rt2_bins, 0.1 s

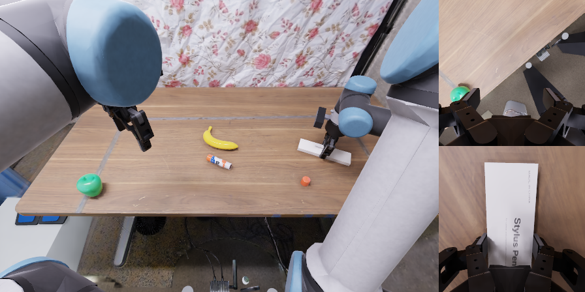R 546 -354 17, 0 0 -100, 90 -44 0, 55. L 335 247 310, 1 1 -100, -67 -74 -1, 85. Camera 15 62 627, 68 0 -74, -1 -100 0

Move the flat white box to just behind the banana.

0 128 128 133 128 128 128 211 128 128 128 128 128 128 0
